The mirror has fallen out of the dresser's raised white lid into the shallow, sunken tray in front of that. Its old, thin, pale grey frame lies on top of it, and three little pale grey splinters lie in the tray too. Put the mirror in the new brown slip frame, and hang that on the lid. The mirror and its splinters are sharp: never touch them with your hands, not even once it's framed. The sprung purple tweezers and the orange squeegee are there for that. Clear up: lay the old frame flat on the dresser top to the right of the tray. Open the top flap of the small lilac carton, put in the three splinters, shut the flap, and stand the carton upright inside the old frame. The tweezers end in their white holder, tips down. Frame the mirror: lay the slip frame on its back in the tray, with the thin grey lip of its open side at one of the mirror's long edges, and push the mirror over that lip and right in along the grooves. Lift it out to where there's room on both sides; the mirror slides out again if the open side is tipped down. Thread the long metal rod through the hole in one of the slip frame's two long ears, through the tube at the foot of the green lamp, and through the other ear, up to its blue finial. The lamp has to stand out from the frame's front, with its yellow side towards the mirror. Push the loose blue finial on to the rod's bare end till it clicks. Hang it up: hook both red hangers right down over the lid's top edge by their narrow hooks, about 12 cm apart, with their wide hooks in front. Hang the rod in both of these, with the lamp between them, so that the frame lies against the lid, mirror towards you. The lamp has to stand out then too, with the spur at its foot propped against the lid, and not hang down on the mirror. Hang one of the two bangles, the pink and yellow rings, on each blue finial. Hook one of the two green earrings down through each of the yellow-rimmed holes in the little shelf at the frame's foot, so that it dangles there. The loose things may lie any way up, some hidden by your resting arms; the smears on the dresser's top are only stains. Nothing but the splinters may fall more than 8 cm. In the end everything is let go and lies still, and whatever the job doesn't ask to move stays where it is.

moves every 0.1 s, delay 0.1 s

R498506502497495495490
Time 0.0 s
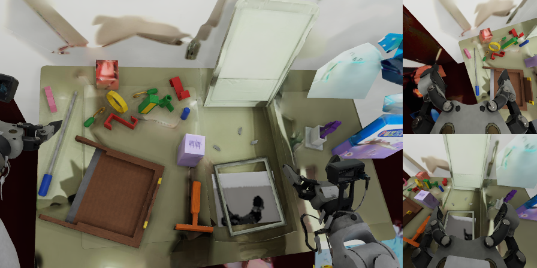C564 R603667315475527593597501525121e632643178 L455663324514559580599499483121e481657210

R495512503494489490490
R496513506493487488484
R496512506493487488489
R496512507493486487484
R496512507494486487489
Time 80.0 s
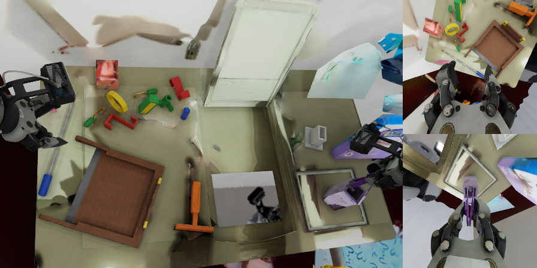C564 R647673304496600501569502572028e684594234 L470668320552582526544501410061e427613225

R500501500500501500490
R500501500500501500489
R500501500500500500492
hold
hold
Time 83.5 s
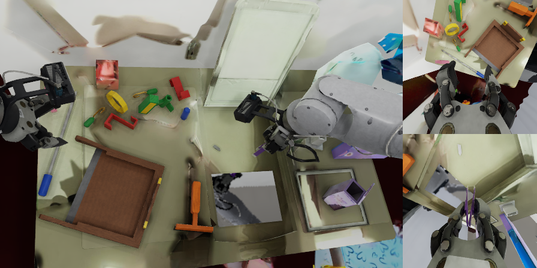C564 R588691327497600501558501581020e648595285 L470668320552582526544501410061e427613225

R465512510500497501500
R474509506
R478507505499498500500
R480507506
R480506505500498500500
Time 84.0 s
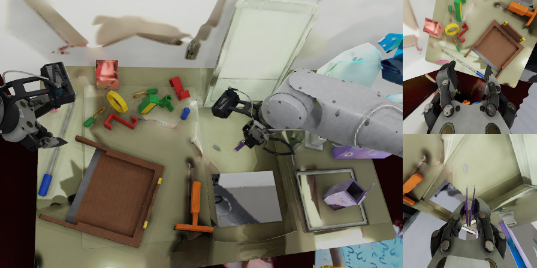C564 R576696332497600500556502583020e638599290 L470668320552582526544501410061e427613225

R484504503e488509503
R487503502e491508502
R489503502499499501500
R490503502
R491502502
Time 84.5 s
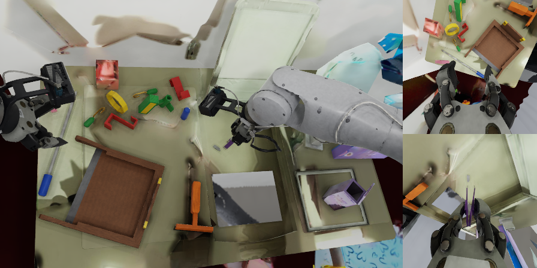C564 R571698333497600500554502584020e632602291 L470668320552582526544501410061e427613225

R490502501500499501500
R490502501
R493501501
R496499500
R498499500
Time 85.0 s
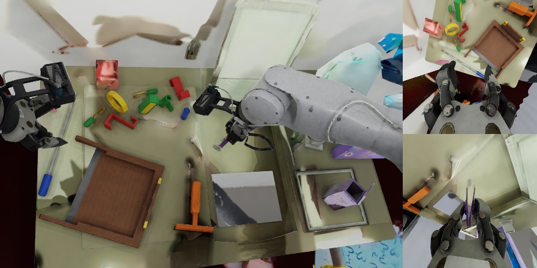C564 R569699334496600500554502584020e630603292 L470668320552582526544501410061e427613225

R498499499
R498499499
R498499499
R498499500
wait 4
R495504502499500499500
R492508503499501498500
R491509502499501498500
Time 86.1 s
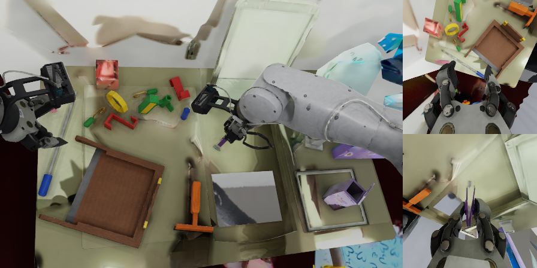C564 R567700335497600500554502584020e628604292 L470668320552582526544501410061e427613225

R495506501
R498506501499500499500
R499507500
R498508499499501499500
R499508499
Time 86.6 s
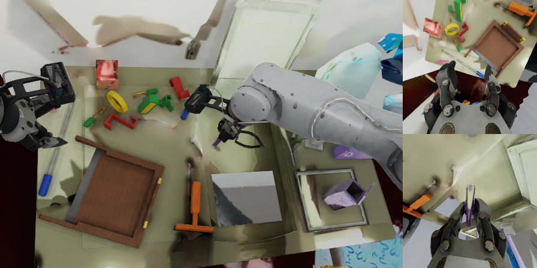C564 R565703335498600499555502584020e623606293 L470668320552582526544501410061e427613225

R500509500
R501507499
R501504499
hold
hold
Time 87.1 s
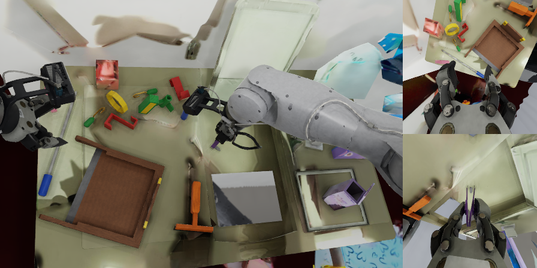C564 R564705335498600498555502583020e622607293 L470668320552582526544501410061e427613225

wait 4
R501501500500500499494
R501501499500500499494
R501500499500500500495
hold
hold
hold
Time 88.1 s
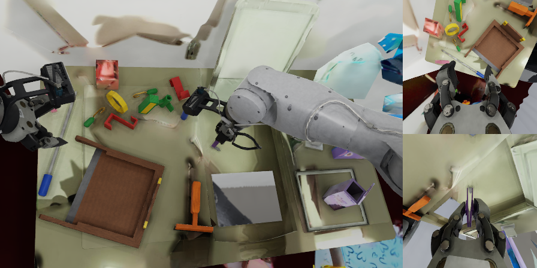C564 R564705335499600499555502583017e622607293 L470668320552582526544501410061e427613225

R500500500500500500504
hold
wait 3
R500500500500500500490
hold
hold
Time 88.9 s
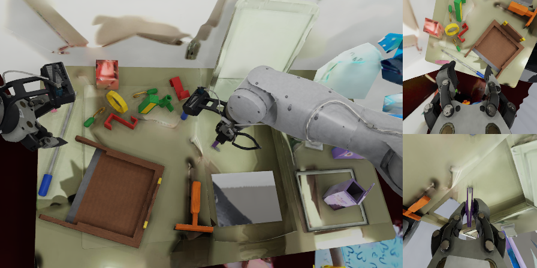C564 R565705335499600499555502583016e623606293 L470668320552582526544501410061e427613225

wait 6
R502487500
R503473499
R514470498
R524476495501502501490
R531482493500503500490
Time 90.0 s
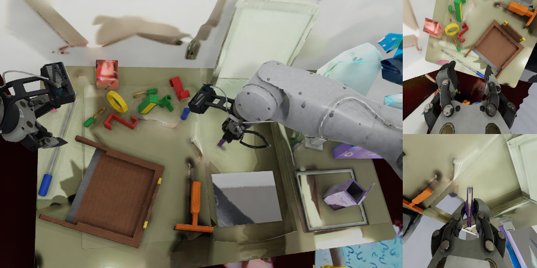C564 R570697333499600498556502583016e629602292 L470668320552582526544501410061e427613225

R531484491500503500490
R532484491
R533485491501502500490
R534485492501503500490
R534485490501503500490
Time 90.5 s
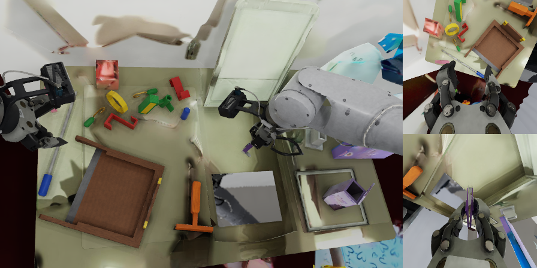C564 R585690327499600498559502581016e646597286 L470668320552582526544501410061e427613225

R533485491501503500490
R533485491501503501490
R534484491
R534485491500503500490
R533485491501503500490
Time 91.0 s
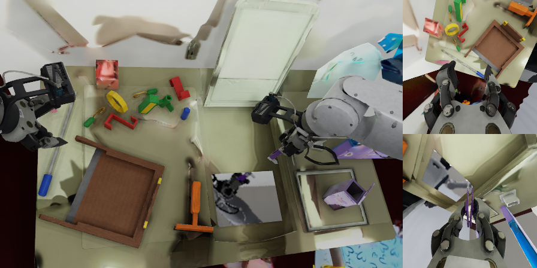C564 R602684322499600498562503578016e660593277 L470668320552582526544501410061e427613225

R533485491501503500490
R532485491
R532485492501503500490
R533485491501503501490
R533485491501503501490
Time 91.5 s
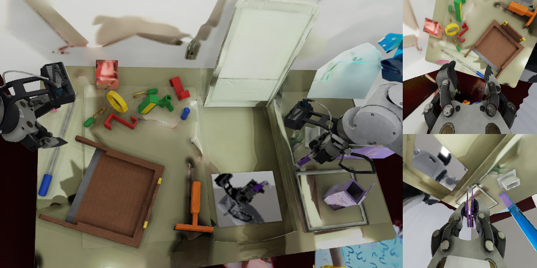C564 R618678317498600498565503576016e671591265 L470668320552582526544501410061e427613225

R533485491501503500490
R533485491501503500490
R532485491501503500490
R531488490501503500490
R527490491
